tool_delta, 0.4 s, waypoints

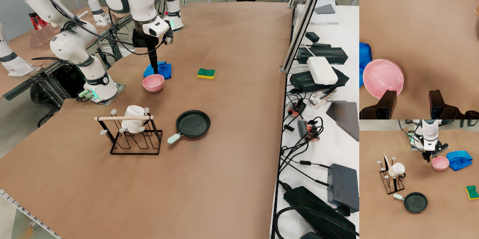R -167 421 715, -9 99 14, 17 15 -97, 43. Camera 641, -9 75 66, 99 12 0

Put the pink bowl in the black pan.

R478458628506503479493
